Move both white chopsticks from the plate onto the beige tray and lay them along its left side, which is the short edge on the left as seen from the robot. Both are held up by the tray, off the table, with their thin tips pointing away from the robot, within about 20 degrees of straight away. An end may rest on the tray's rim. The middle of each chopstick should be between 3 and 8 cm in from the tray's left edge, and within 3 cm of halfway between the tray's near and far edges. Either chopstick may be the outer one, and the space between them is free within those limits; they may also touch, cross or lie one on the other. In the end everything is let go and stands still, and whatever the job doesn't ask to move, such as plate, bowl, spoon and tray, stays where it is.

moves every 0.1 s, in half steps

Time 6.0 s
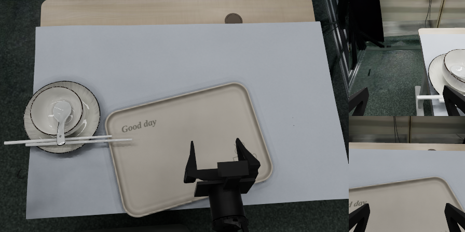C577 R529637265495538592600499506089e535626106 L407637258495536593600501505089e422625099

R480506503494486494500
R454516505487472487500
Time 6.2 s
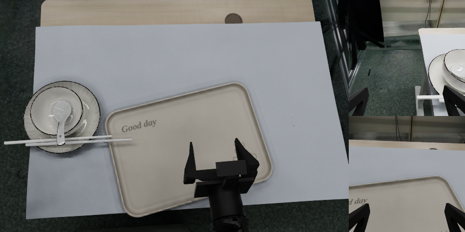C577 R527638264491541591599497511089e537626107 L407637258495536593600501505089e422625099

R445516509483464481492
R447510511485464481492
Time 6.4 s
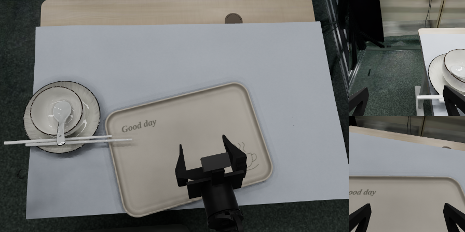C577 R523639265485545588598493520086e543626109 L407637258495536593600501505089e422625099

R449512511485464483491
R449514511485464483500
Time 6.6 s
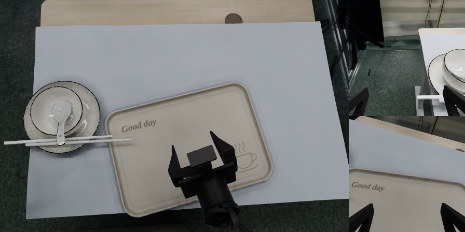C577 R517639266475552582593488536078e553627116 L407637258495536593600501505089e422625099

R449514511485464481494
R451516511483464481500
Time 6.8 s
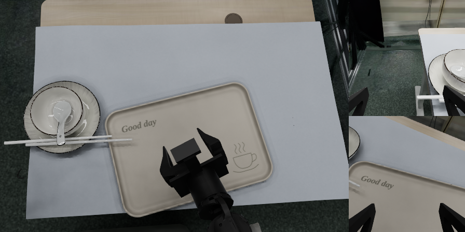C577 R511641266469558575586484548075e561627123 L407637258495536593600501505089e422625099

R453514511483466481493
R455512513485466481495
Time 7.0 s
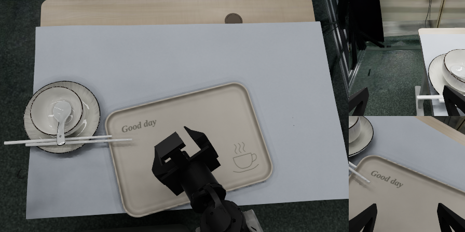C577 R506642267464564568579482559070e568626132 L407637258495536593600501505089e422625099

R455512513487466481493
R457512514485466481500
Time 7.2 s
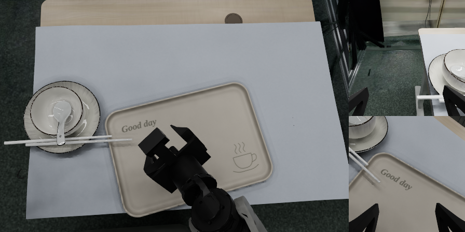C577 R501644267460570560570481569066e575625141 L407637258495536593600501505089e422625099

R459512516485466481493
R457510518485466481500
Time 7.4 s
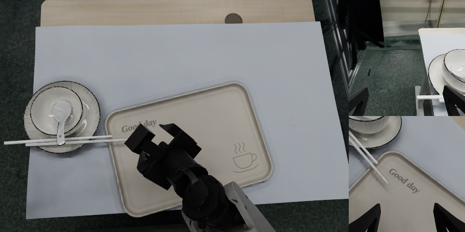C577 R496645267458575552561481577062e579623151 L407637258495536593600501505089e422625099

R455512517485464479494
R453512517483462479500e455516586
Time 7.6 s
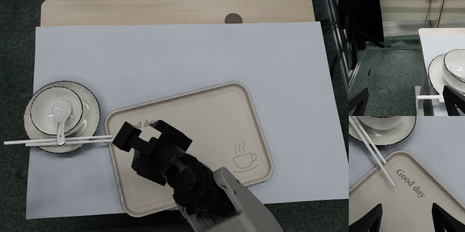C577 R494646267457578545552481583059e582622158 L407637258495536593600501505089e422625099

R451510519483464479493e449514587
R437510514481464481495e460502602
